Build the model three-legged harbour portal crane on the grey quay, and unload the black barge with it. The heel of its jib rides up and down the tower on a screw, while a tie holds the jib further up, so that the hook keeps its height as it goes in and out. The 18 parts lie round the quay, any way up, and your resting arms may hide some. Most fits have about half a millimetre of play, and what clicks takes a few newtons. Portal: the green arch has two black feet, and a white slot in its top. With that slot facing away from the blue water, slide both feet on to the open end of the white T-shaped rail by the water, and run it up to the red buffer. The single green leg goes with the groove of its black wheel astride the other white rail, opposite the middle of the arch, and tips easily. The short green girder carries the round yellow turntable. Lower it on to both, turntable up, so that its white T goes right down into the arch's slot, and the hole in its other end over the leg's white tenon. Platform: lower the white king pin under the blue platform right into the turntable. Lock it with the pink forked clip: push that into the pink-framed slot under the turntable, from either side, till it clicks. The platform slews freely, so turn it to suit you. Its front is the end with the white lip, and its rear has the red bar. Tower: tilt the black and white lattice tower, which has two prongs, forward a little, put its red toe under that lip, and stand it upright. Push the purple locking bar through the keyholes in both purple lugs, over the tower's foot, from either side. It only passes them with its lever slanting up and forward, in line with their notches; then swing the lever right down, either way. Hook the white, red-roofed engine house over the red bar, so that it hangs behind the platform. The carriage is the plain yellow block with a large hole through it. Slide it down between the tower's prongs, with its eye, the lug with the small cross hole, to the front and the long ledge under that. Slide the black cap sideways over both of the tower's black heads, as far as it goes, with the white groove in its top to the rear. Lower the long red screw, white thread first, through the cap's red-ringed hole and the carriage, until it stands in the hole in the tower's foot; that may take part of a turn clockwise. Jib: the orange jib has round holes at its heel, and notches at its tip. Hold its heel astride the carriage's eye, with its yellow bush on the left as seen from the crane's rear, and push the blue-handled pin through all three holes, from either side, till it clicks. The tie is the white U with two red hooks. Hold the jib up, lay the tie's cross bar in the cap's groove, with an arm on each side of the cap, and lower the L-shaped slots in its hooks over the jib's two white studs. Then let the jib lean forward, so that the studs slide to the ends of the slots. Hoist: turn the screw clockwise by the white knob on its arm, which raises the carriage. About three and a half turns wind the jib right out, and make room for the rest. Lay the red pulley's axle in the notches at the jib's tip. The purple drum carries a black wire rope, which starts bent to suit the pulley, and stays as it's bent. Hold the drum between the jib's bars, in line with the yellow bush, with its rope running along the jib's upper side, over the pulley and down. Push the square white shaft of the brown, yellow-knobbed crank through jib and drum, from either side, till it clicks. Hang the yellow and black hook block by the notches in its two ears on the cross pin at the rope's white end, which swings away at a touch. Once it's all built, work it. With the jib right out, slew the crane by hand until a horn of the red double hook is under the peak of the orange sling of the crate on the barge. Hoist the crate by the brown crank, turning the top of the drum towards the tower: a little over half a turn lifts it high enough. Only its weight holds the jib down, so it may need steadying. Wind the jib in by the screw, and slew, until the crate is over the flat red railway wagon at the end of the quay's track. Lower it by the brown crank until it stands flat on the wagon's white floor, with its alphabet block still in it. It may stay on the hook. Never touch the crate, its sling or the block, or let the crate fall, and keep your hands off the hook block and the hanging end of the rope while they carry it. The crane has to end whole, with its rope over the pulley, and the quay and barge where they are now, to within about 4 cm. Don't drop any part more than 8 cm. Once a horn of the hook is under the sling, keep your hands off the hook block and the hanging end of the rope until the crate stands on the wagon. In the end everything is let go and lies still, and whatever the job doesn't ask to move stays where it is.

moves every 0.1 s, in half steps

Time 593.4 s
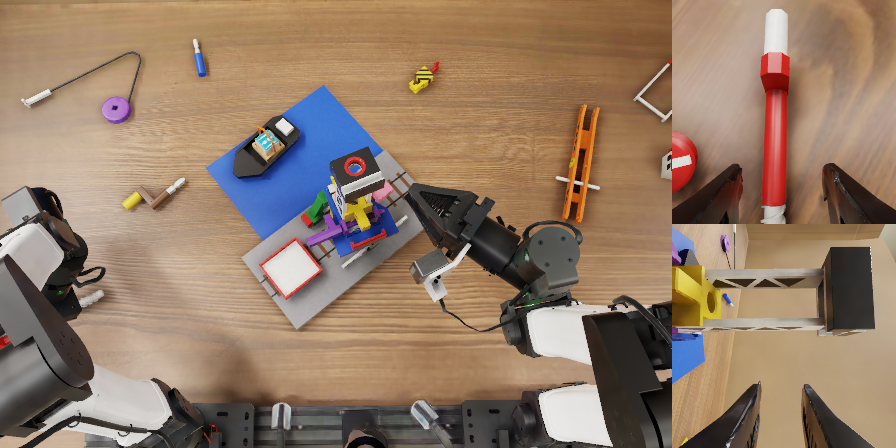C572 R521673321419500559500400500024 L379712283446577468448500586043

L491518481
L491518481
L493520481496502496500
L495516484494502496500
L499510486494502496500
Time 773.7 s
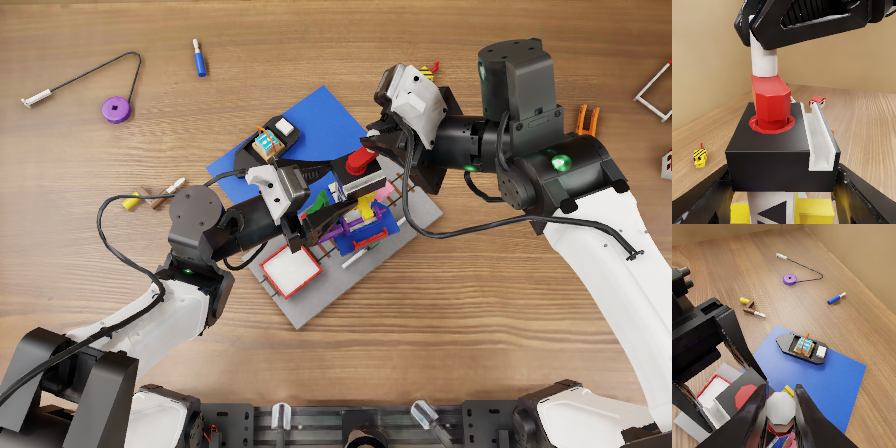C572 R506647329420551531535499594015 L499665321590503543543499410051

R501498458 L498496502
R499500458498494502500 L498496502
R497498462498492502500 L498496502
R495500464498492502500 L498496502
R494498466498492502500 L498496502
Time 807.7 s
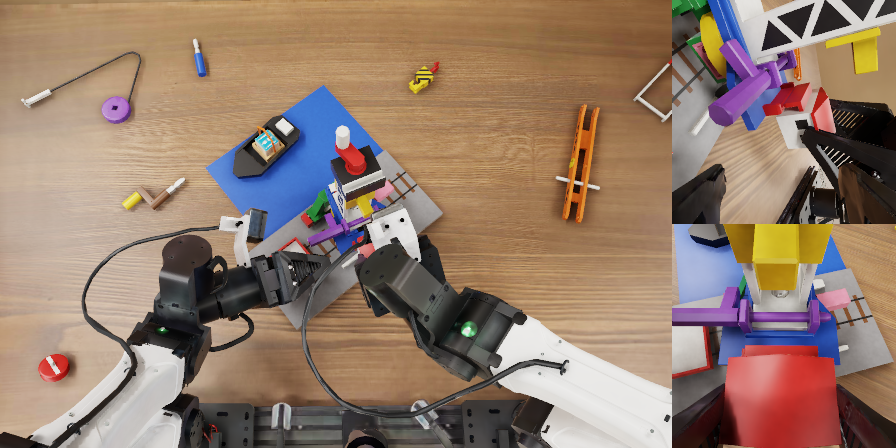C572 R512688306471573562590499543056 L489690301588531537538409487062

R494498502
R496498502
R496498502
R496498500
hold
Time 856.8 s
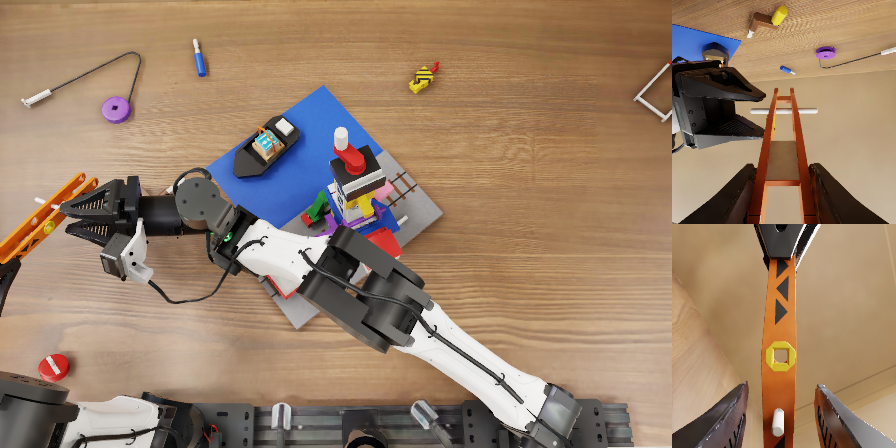C572 R405676312402482490512409539038 L391670296534547582407503537027

hold
R484500493
R471498488
R467498486
R469498484498500500500
R467498478
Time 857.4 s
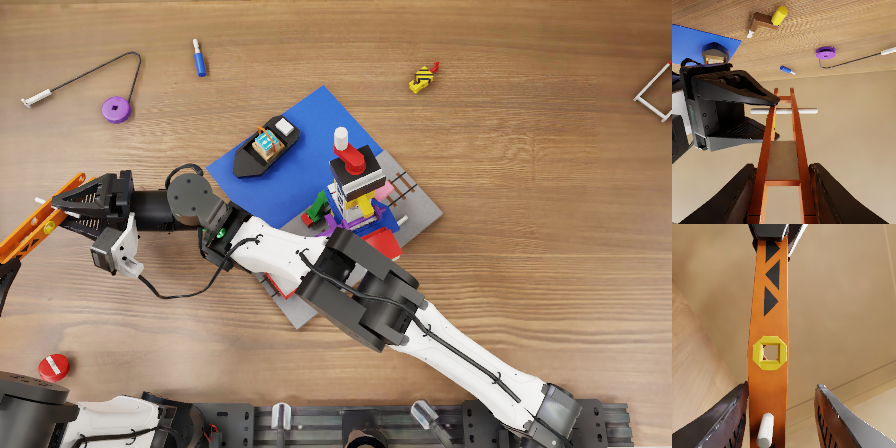C572 R401675314402481492514409538038 L391670296534547582407503537027

R472500474
R476500476
R475498478
R477498480
R475500478
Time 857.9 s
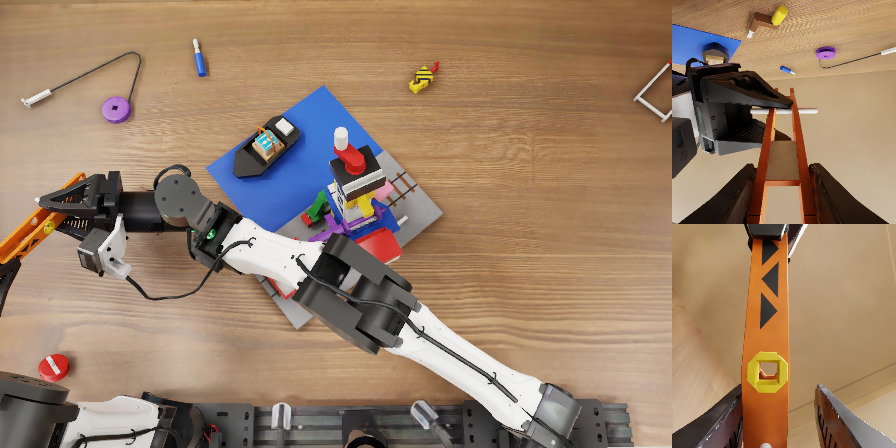C572 R398675314402481492515409539038 L391670296534546582407503537027

R476500476
R476500476
R482500477
R486502477
R490504477
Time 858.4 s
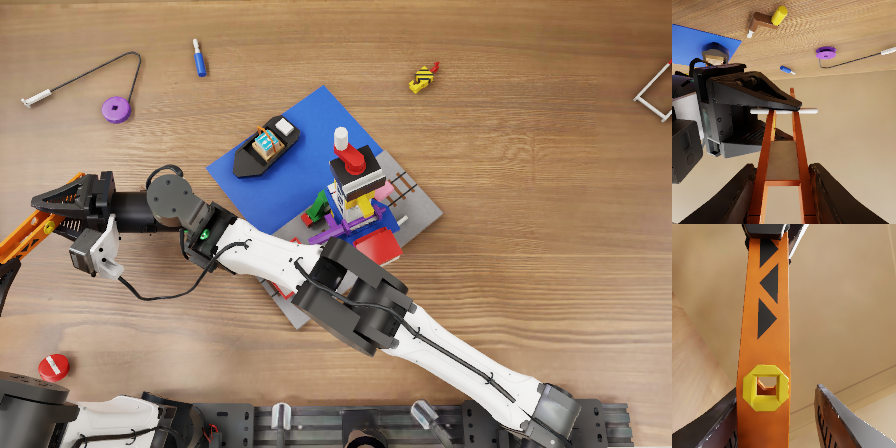C572 R396674313402481492515409539038 L391670296534546582407503537027

R489504479
R490504477
R490504477
R491502479
R495500488
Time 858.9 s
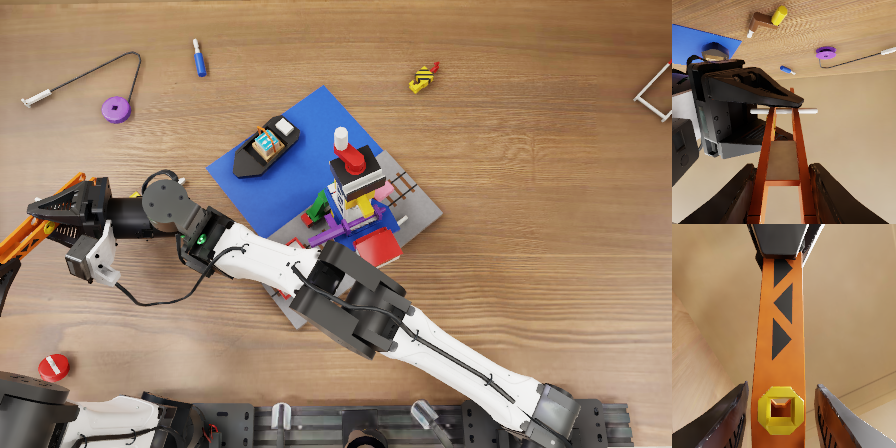C572 R394675310402482491513409539038 L391670296534546582407503537027

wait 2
R502498504
R502498504
R502498504
hold
R504500504498500502500
R508500505
R506500502496500502462
R504502500496500502462
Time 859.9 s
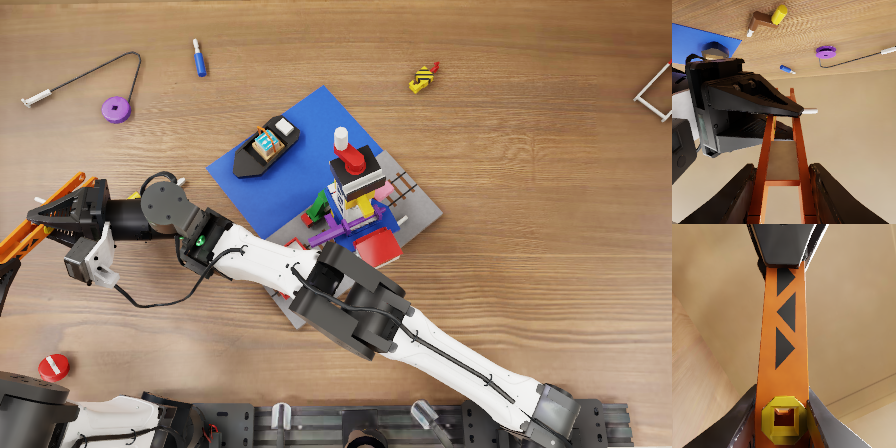C572 R394674310402481491514409539022 L391669296534546582407503537027

R504504500496500500479
R504504500496500500479
R504504500496500500479
R504504500
R504502502
R504502502
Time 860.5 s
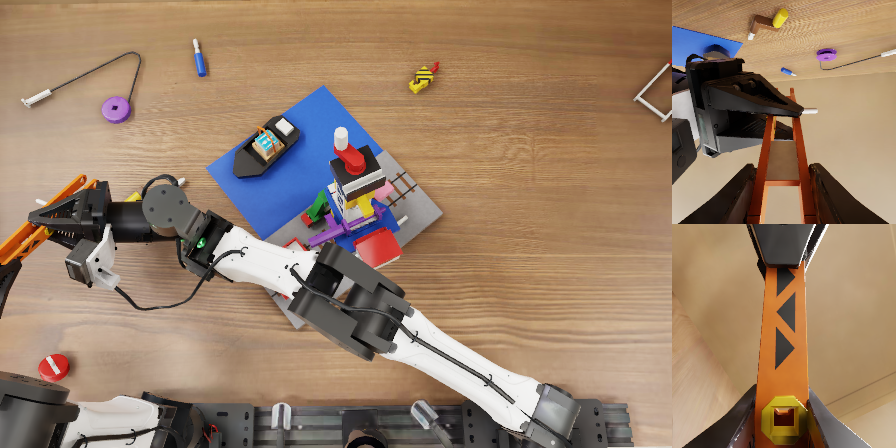C572 R395675310402481491514410540022 L391670296534547581407503537027

R504500502
R502498504 L498496502
R502496504 L498496502
R502496504 L498496502
R502496504 L498496502
R502496504 L498496502
R502496504 L498496502
R502496504 L498496502
R502496504 L498496502
R502496504 L498496502
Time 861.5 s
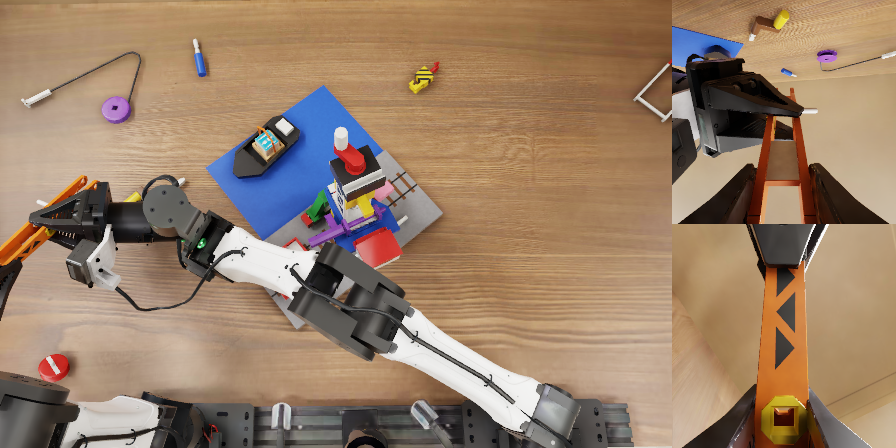C572 R395675309402481491514410541022 L391670296534548581407503537027

R502496502 L498496502
R502498502 L498496502502500502514
L498498502502500502510
L498498502502500502508
R498486496 L498506498
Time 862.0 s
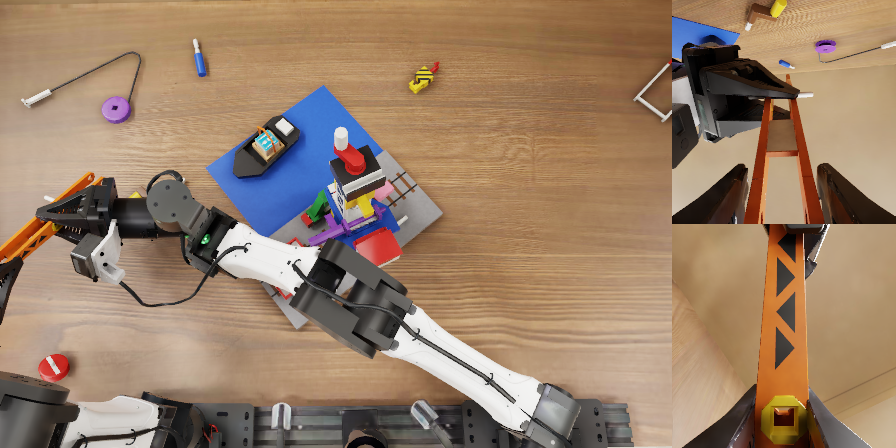C572 R396677312402483492512410542022 L391669297534544583407503536037

R495484486504498506490 L498508496494502504500
R495484484504498504490 L498508494494502504500
R495484486 L498508494494502504500
R497484490 L498508496494502504500
R497486492 L498506496
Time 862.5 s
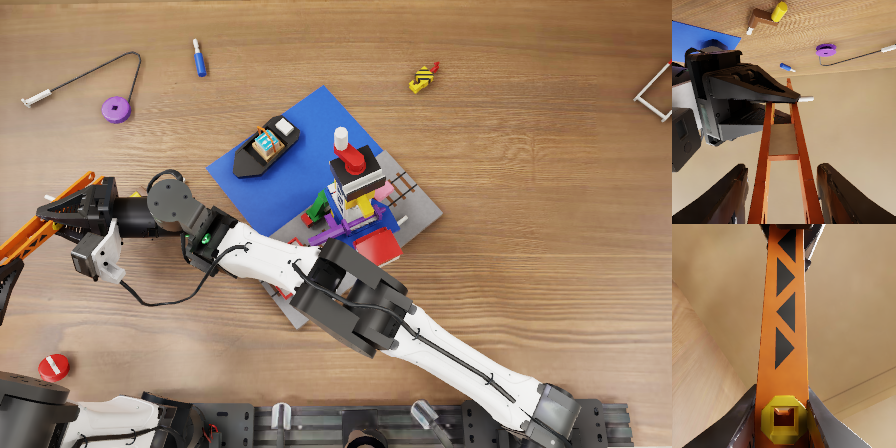C572 R396677312402483492512410542022 L391669296534546582407503537037

R497486492 L498504498
R497486492
R497488492
R498488496
R500490500
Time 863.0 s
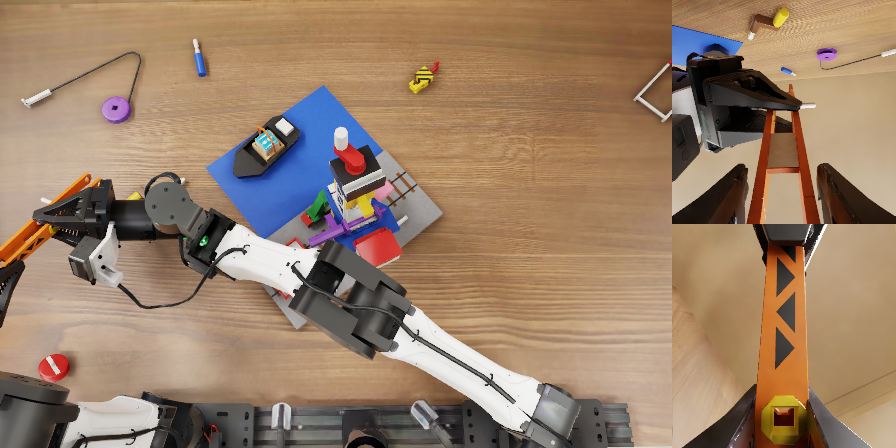C572 R395676311402482491513410541022 L391670296534547581407503537037

R500492502
R500494502
R502496504
R502498502
hold
L497492492
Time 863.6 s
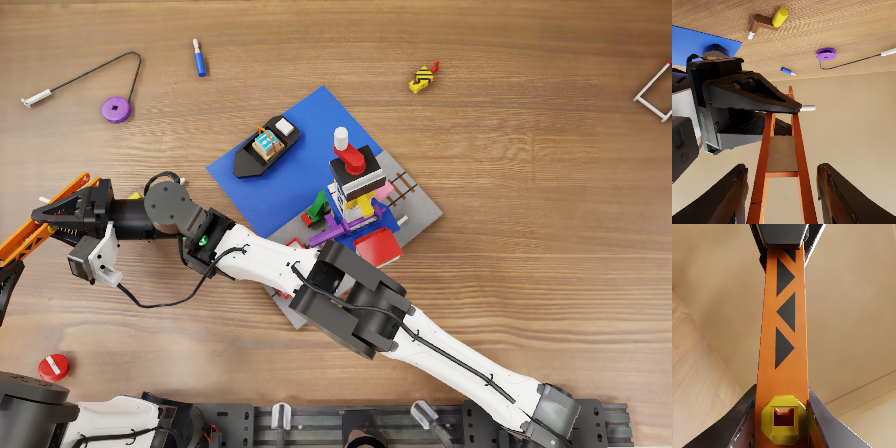C572 R395676311402482491513410541022 L391670296534547582407503537037

L493488481
L490486473
L488492473
L490498477
L491500481
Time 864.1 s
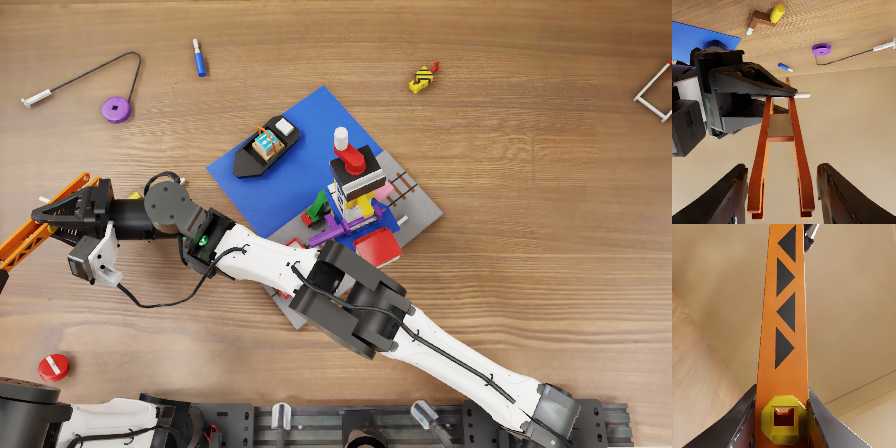C572 R395675311402482491513410541022 L389665292532547582407502536037

L493502483
L493502483
R500504502 L493502483
R500508502 L495502484
R500508502 L497506490
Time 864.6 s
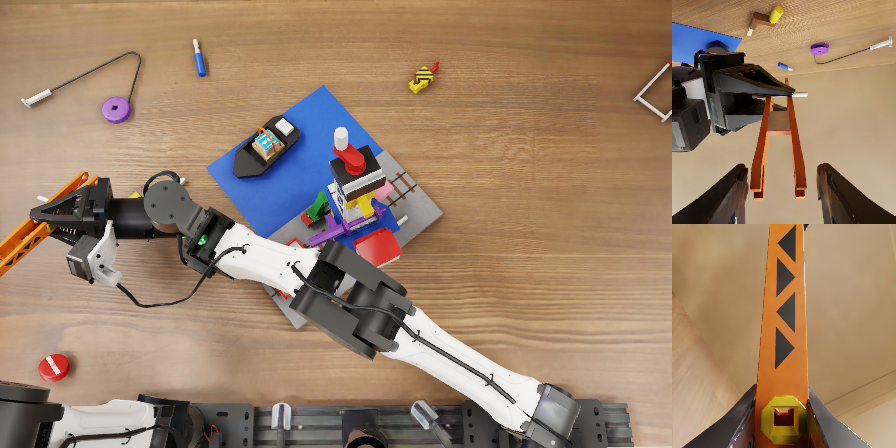C572 R395674311402481491514410541022 L388664289532547582407500536037

R500508500 L498508494
R500508500 L500508496
R500508500 L500508496
R500504502 L500508496498500494500
R500504500 L500508498498500494500
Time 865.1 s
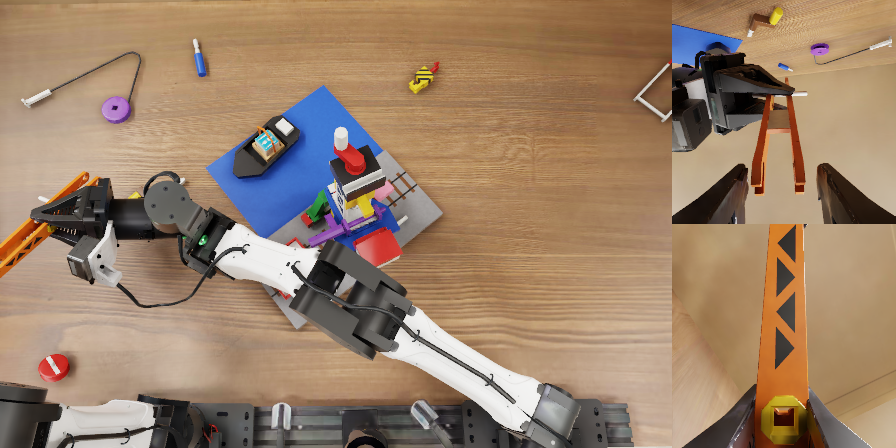C572 R395675311402481491514410541022 L388664288533547582407500537037

R500504500 L500508498
L502504498
hold
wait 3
R507476513496500504490
R514448525494500506490
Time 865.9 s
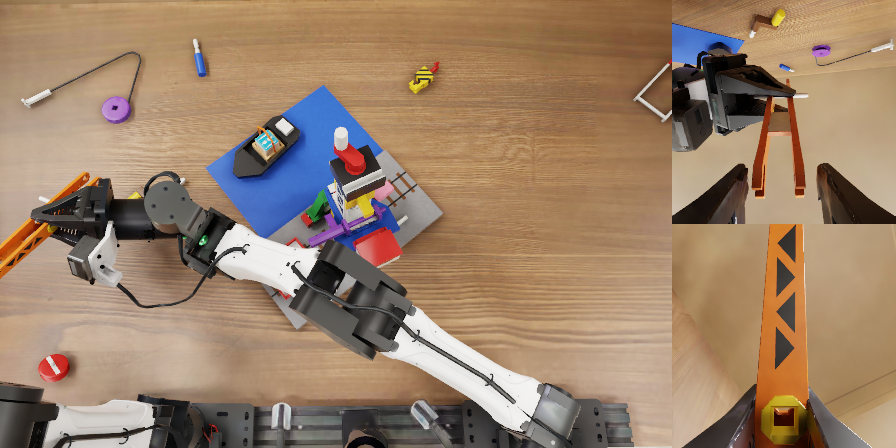C572 R395675311402481491513410541022 L388665288533547582407502537037

R520424531491500509490
R520424531493500510490
R524416536493502510490 L501512508498508506500
R526416536491500509490 L501524514497516514500
R527410538491500509490 L501534520495522520500
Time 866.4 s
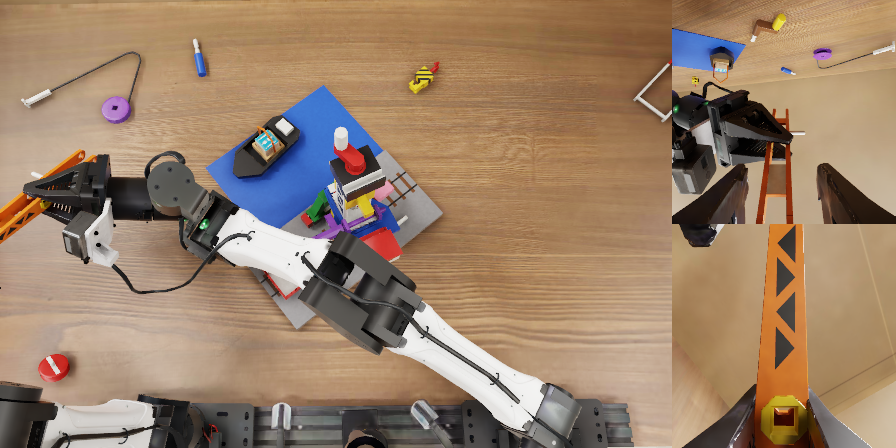C572 R398662316403475493519412544022 L387666289534549580408500540037

R522428530491500507490 L503528518497520516500
R526424530491498507490 L505528518497520516500
R528420530491498507490 L501534518497522520500
R532408532491498509490 L502538522494524524500
R528422526493498508490 L505530516495518516500
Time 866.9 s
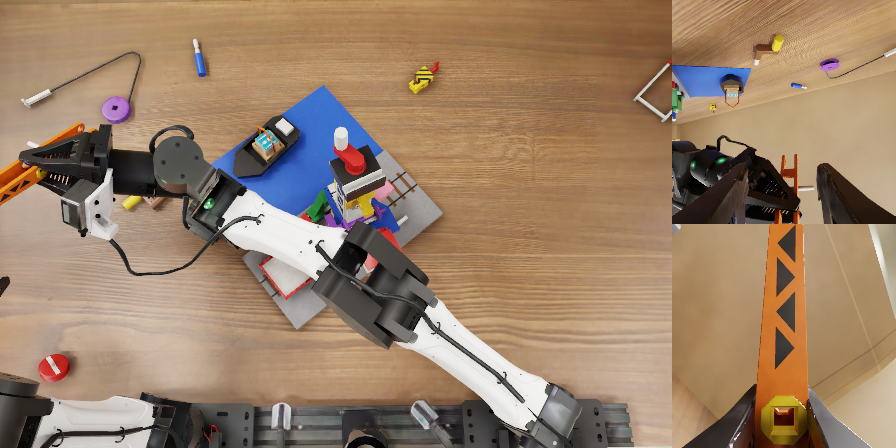C572 R403650321404471496524415548022 L387672292538555574415489551037

R530416524493498510490 L507530517495520516500
R534412524493498510490 L505536518495522518500
R538406527493496510490 L504542524494526522500
R533420522495498508490 L505532516497518516500
R535418520495498510490 L507532517497518516500
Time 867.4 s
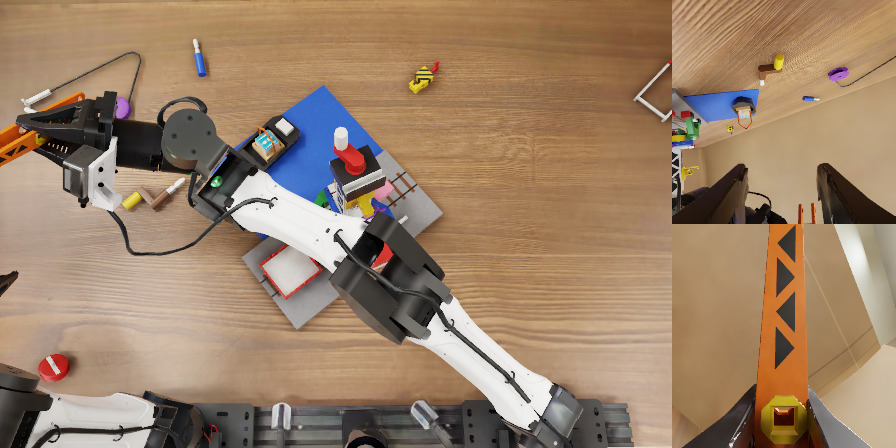C572 R408637326406466498528418551022 L386677296539562568423480561037

R537412519493496510490 L505536518497520518500
R543404521493496510490 L506540525495526520500
R537418519495496510490 L509534517495520514500
R543410517497498512490 L507534519495520516500
R545408515495496510490 L503534520497520518500
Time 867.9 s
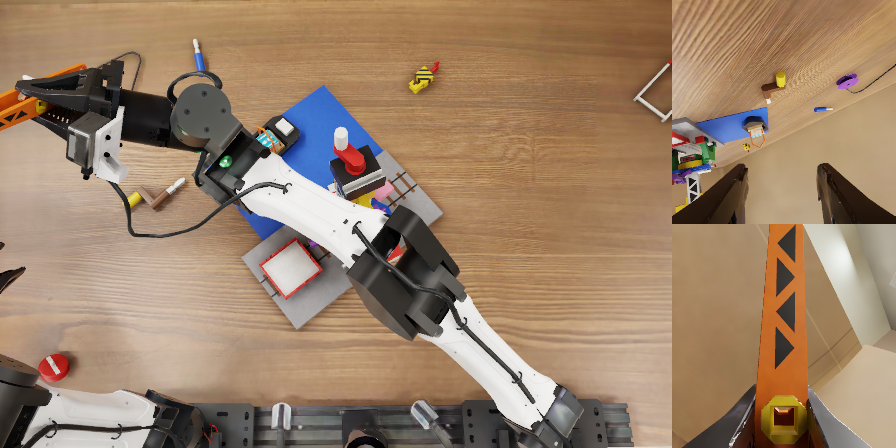C572 R414625329408462499532422554022 L385682299539567563434473570037

R549402513495496510490 L504540526497524520500
R541420513495496508490 L507534519497520514500
R543418511495496510490 L509534519497520516500
R545418511495496510490 L507534521497522520500
R551412512493496510490 L506538526496524522500
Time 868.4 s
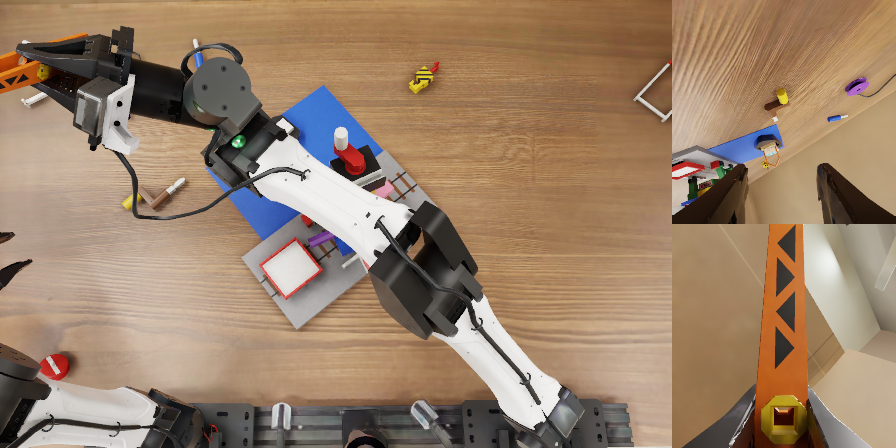C572 R421612332410457500535425556022 L385687304537573557448465578037

R543422509495498508490 L507532519495518514500
R548416505497498510490 L507534519495518514500
R550416506497496510490 L504536524497522520500
R556412508495496510490 L506538530498526524500
R546428507495496508490 L509530521497520516500
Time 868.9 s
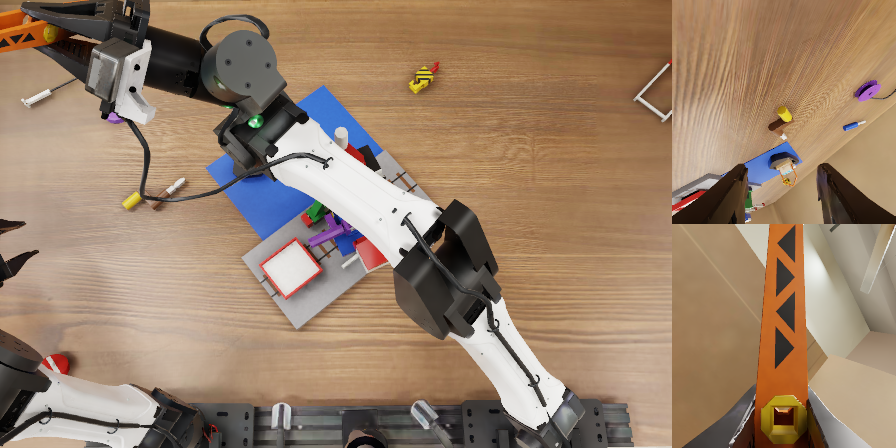C572 R429599333412452501539429558022 L384692309535578552463460584037

R552424504497496508490 L509530519497518516500
R554420498497496508490 L504532524497520520500
R560412498495496510490 L508536533496524522500
R548430499497496508490 L510532523497518516500
R550432500495496508490 L508530523497518516500
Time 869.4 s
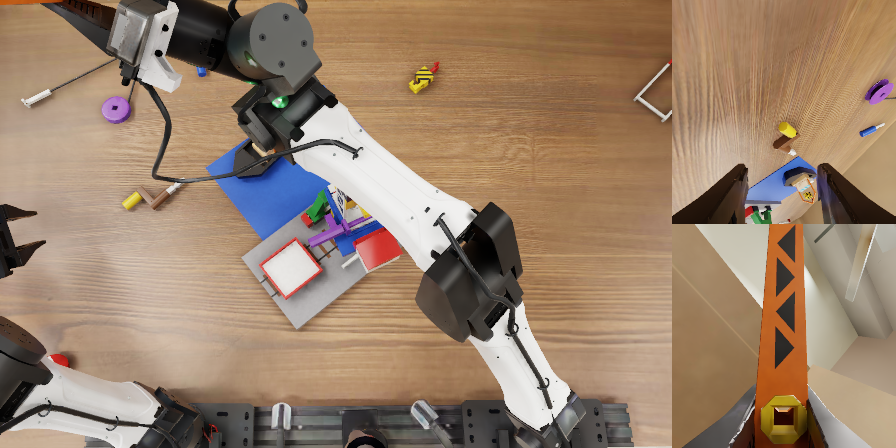C572 R438586333415447500543432559022 L384696314531582548477457587037

R550434500496496506490 L506530525499520520500
R558426498494494506490 L508534535498524524500
R550438498498496506490 L508528523497520516500
R555432492497496508490 L510530523497518516500
R555430488497494508490 L506530528499520520500
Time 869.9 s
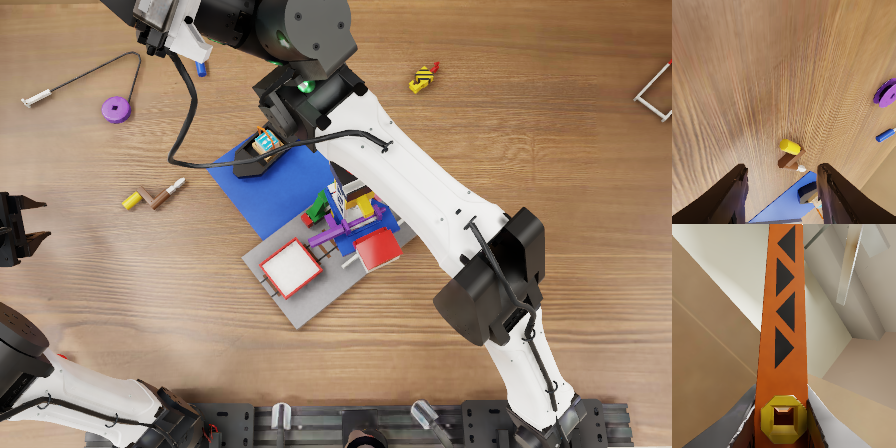C572 R446575333417444501544435562022 L384700320526585546493455589037

R563424488497494508490 L509530537500524524500
R551440492498496506490 L512526525497518518500
R553438488498496506490 L512528523497518518500
R555438484498494506490 L510528529498520522500
R563432484495494508490 L511532537500524524500
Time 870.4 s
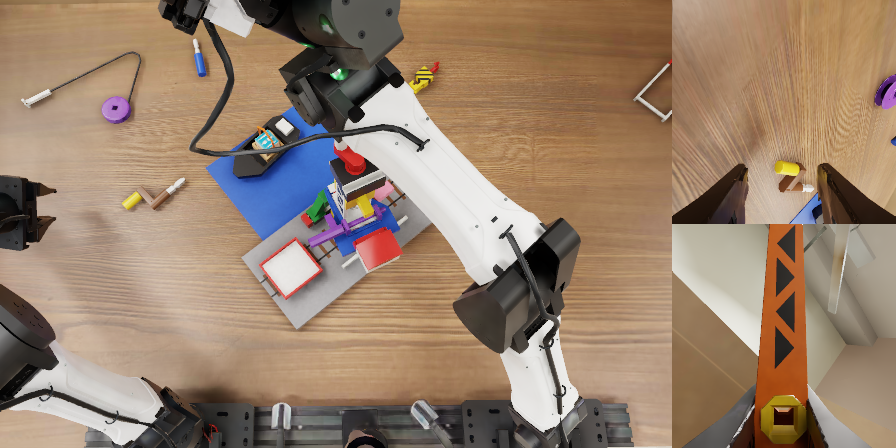C572 R456564330420440499546438563022 L384703327519587545510453588037

R549446489496496506490 L514528525499518516500
R551446484496494504490 L514526525499518518500
R555448482496494504490 L512524531498518522500
R566444479496494504490 L515526541500522526500
R551458486496494502490 L516524527499518518500
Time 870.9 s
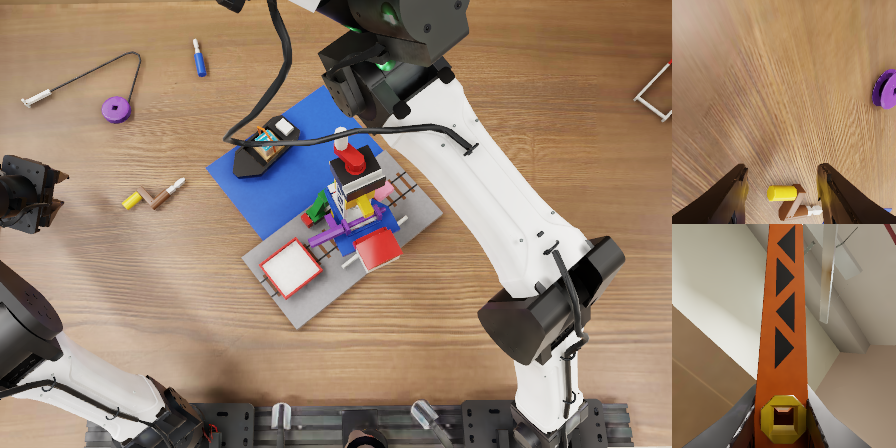C572 R468552325423436498548440564022 L386705334513589545527454584037

R550486504491488491490 L518526535498520522500
R550518526483482479490 L521528550502526530500
R527554550480482471490 L526528558504528532500
R500574556480482469490 L531526550502526530500
R476584550482482471490 L523524538500520526500
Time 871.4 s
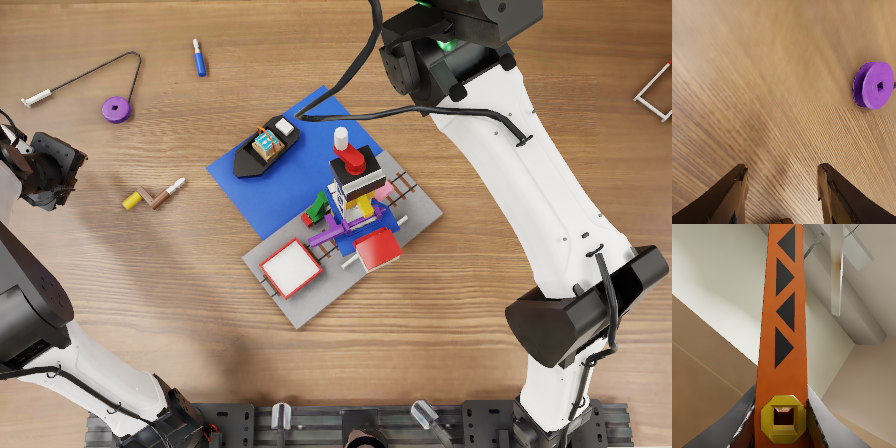C572 R477553328418443495538439570022 L389708345505588547547456577037

R473574544486486475490 L516520525499514520500
R472580552483488479490 L517518521499512518500
R474584558481490481490 L515516521501512518500
R473588564481492481490 L517516521501512516500
R474582562481494483490 L517518515499510514500
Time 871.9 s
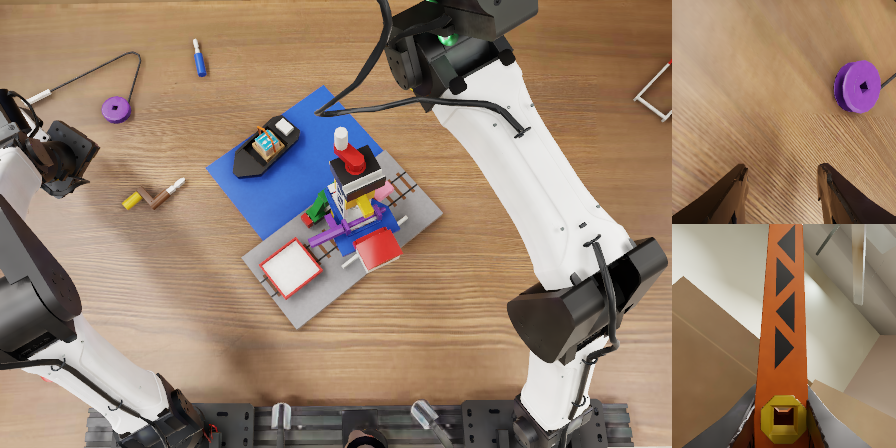C572 R476560330413451492528439574022 L391709351500587549557460572037

R476574558483496485490 L515518513499508512500
R478566553485496487490 L515516511499508510500
R480562551487496487490 L513514509499508510500
R482562553487498489490 L513514509499508508500
R482564553485498489490 L513512509499506508500
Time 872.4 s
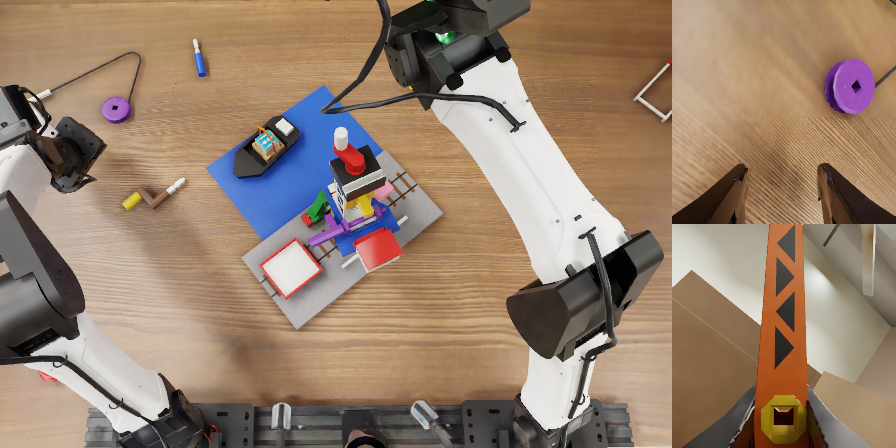C572 R475564332411454491523439576022 L392709353498586550561462569037

R480564553485498489490 L515514509499506508500
R483556549487498489490 L514512507499506508500
R483550545489500491490 L510512503498504506500
R485546545488500493490 L508512501
R485546545488500493490 L508512503
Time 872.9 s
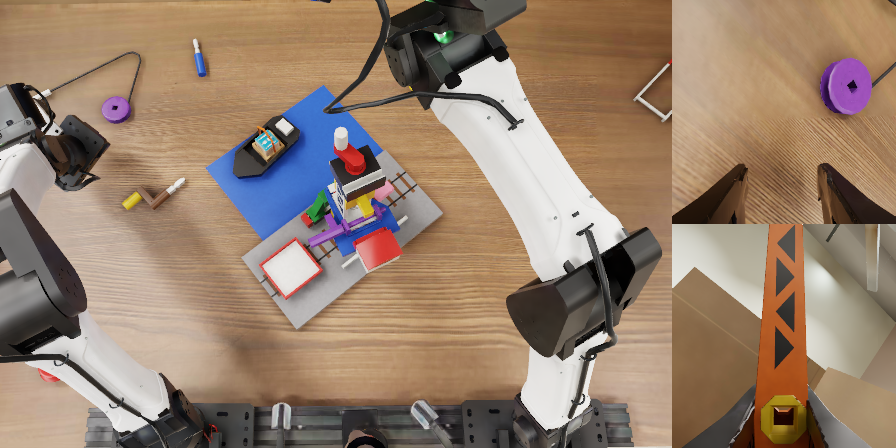C572 R475566333411456491522440577022 L393710354496586550563463568037

R485544545488500493490 L508510503
R485544545488500493490 L508510501
R487538537490500495490 L504506498
R493518520494500498490
hold
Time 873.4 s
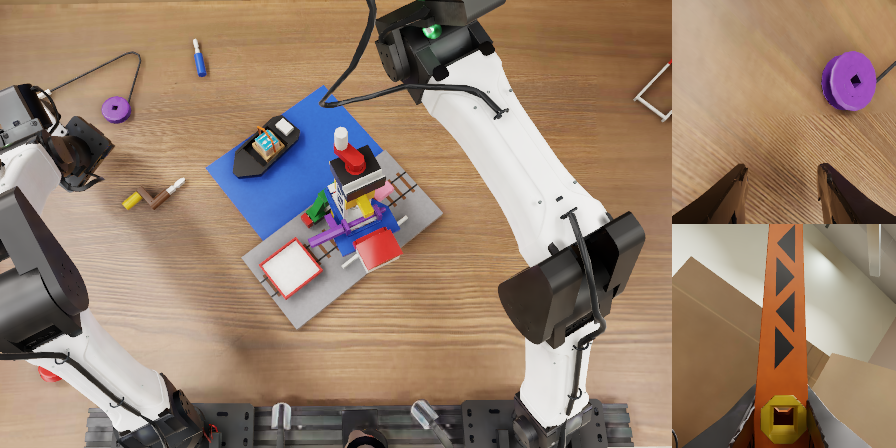C572 R473573339409458493520444580022 L394711354496587550564464568037

R502494496
R502494496
R502494496
R502494496
R502494496
R502494496
R502496496
R502496496
R502496496
R499524510492496495490 L513500519503506508500
R498550522485494489490 L524500536507512515500
R496578534479490484490 L533502544509518521500
R494566528483492487490 L522506526503512516500
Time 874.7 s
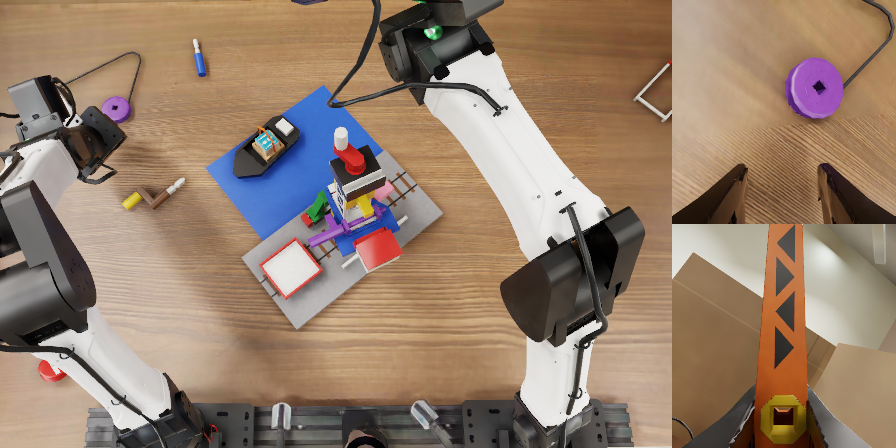C572 R473578342408461494516448584022 L398710361493583555572466561037

R492570528479490486490 L524506526503512518500
R489586535471488484490 L530502534506512523500
R489594541467488484490 L535500539508514525500
R489604547463488483490 L545506539508516527500
R489608547459486483490 L547508543510516529500
